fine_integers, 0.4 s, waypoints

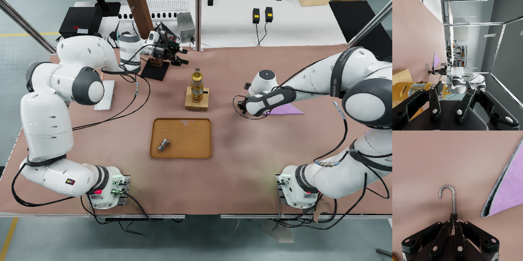R 420 -293 16, -3 0 -100, -30 -95 1, 5. L 602 73 298, -30 -95 0, 0 1 100, 68. Camera -53 17 935, 35 1 -94, -1 -100 -1
41993,-29346,1577,31046,-4728,-466,546,60229,7251,29836,15526,-2423,-2336,6771

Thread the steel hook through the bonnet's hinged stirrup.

42067,-29160,9080,31502,-6515,-682,0,60126,7267,29911,15545,-2411,-2343,6811
